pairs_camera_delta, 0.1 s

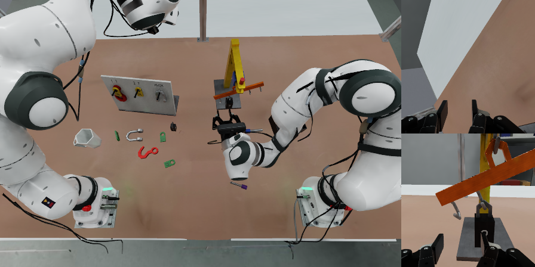R 117 -110 929, -10 -85 51, 99 -10 2, 57. L -263 -496 821, -50 -22 84, 50 72 48, 38. Camera 935, -1 -36 -93

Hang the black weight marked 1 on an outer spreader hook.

R: position x=-30 y=+20 z=-1 rotation rx=-6.3 ry=+1.7 rz=+1.8 | L: position x=+0 y=+0 z=+0 grip=-1
